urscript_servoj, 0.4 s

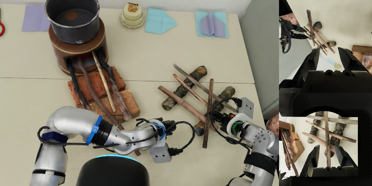R joints -36 -70 1 35 90 74 3, 326 -302 95, 61 33 -72, -17 -83 -53, 41. L joints -99 18 -81 -17 22 36 -61, 260 -127 146, 45 -46 -77, -5 84 -53, 46. Camera 6 -10 847, 45 -4 -89, 6 -100 7
servoj([-0.6356, -1.2236, 0.0092, 0.6084, 1.5713, 1.2852, 0.0590]) # right
rq_move(123) # right
servoj([-1.7296, 0.3174, -1.4223, -0.2938, 0.3791, 0.6336, -1.0577]) # left
rq_move(108) # left

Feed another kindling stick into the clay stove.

servoj([-0.7186, -1.1663, 0.1010, 0.6564, 1.4801, 1.2504, 0.0871]) # right
rq_move(120) # right
servoj([-1.7281, 0.3167, -1.4230, -0.2930, 0.3808, 0.6332, -1.0582]) # left
rq_move(109) # left
